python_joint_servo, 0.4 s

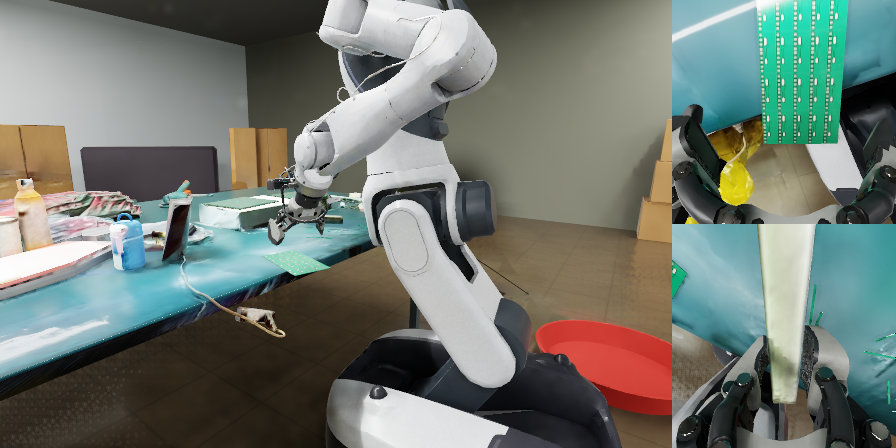R joints -37 -68 5 -101 -23 54 68, 255 21 79, -2 18 -98, 40 -90 -17, 28. L joints 149 -72 -100 -131 80 -19 -31, 133 273 78, 45 -21 -87, -42 -91 0, 121. Camera -419 1024 316, 49 -84 -21, -86 -50 0
right.servo_j([-0.639, -1.180, 0.079, -1.770, -0.397, 0.951, 1.185])
right.gripper.move(0.028)
left.servo_j([2.606, -1.251, -1.751, -2.279, 1.403, -0.338, -0.541])
left.gripper.move(0.121)

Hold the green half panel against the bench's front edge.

right.servo_j([-0.861, -1.075, 0.304, -1.889, -0.657, 0.996, 1.335])
right.gripper.move(0.014)
